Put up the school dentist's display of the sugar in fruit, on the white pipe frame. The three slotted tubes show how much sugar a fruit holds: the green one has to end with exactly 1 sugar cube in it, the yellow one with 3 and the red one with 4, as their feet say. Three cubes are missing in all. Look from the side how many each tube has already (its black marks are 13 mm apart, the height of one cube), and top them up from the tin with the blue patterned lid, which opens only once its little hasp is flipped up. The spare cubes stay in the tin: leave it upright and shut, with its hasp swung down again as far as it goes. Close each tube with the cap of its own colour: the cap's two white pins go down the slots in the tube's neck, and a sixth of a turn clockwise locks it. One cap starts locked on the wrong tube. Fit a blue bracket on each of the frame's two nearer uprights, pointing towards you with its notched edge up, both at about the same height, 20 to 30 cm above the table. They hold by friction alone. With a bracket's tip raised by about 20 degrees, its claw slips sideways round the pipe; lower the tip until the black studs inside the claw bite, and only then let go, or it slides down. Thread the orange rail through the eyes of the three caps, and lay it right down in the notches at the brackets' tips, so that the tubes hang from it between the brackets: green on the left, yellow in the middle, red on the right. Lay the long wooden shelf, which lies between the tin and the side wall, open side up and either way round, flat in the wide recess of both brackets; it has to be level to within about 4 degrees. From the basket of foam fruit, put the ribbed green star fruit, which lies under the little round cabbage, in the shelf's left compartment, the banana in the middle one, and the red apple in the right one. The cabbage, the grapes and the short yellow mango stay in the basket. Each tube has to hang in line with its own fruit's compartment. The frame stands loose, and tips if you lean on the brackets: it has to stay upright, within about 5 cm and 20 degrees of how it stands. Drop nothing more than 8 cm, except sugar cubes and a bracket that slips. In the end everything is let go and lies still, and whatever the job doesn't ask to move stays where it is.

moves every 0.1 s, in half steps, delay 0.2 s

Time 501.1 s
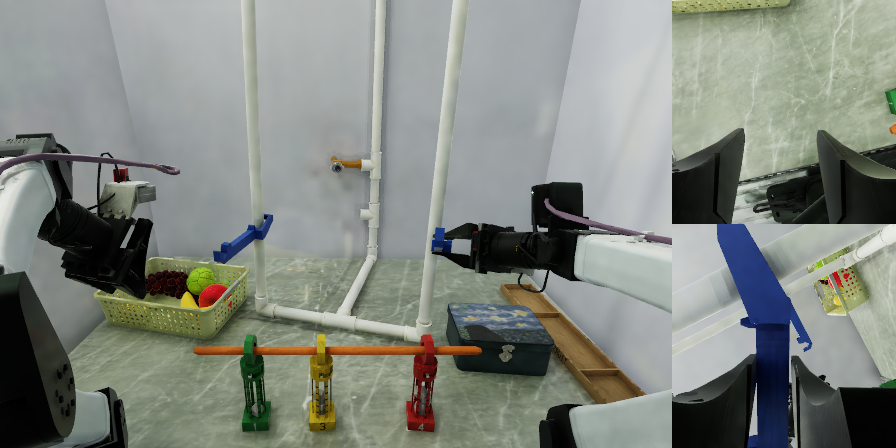C521 R546566403442529576489590458022 L420576378517574565596501473052

R492496508518502499490
R498504508524504497490
R502512506526504495490
R502510502530504495490
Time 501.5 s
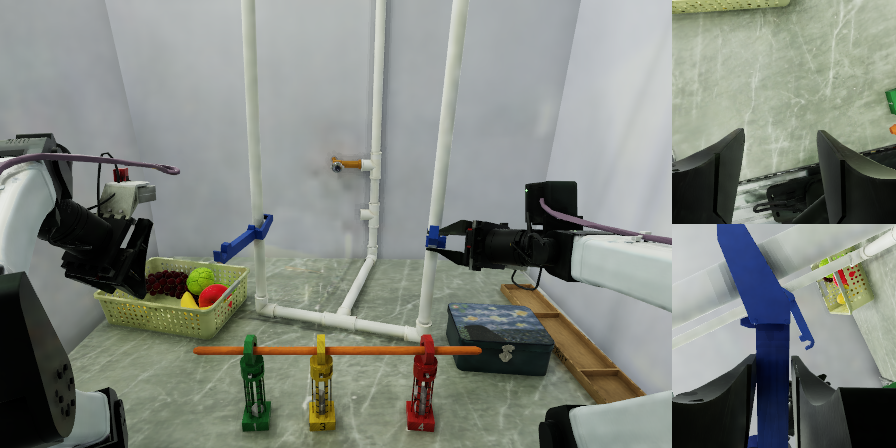C521 R544565403441525577490592462022 L420576378517574565596501473052

R502498502532502492490
R502494500532502492490
R502492502526502495490
R502492500520502495490
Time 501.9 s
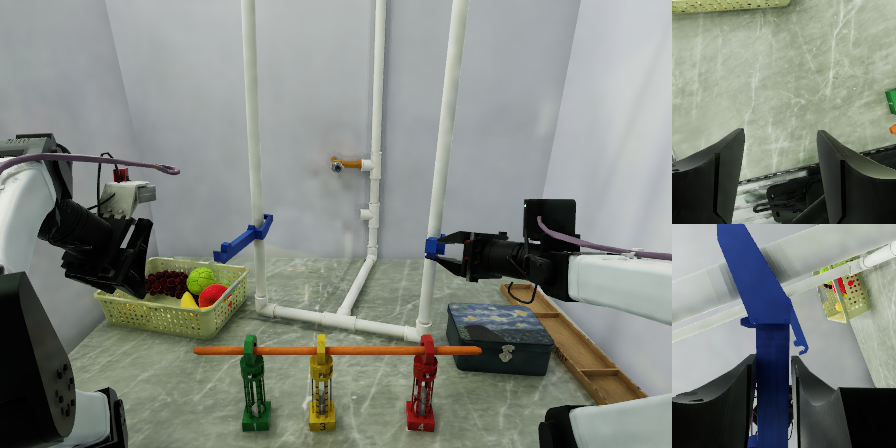C521 R544569404443519580491595470022 L420576378517574565596501473052

R502492500516502497490
R502494500512502497490
R502498498510500498490
R500500498508500498490
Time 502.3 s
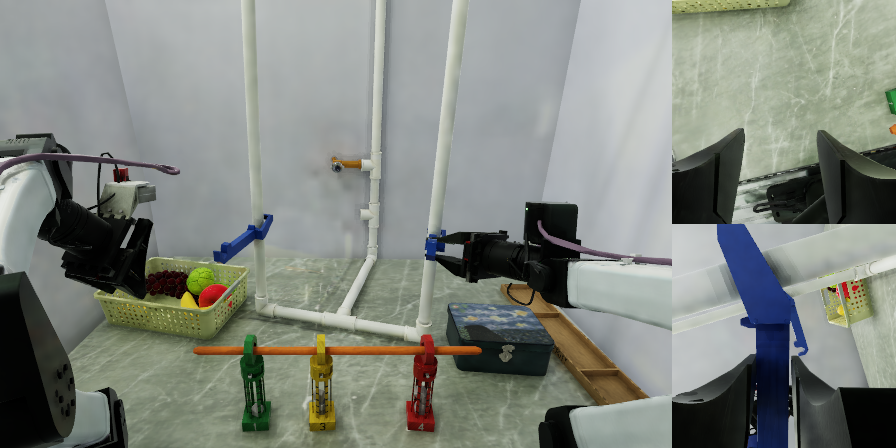C521 R544568404443516581492597475022 L420576378517574565596501473052

R500498498508502498490
R502498500
hold
hold
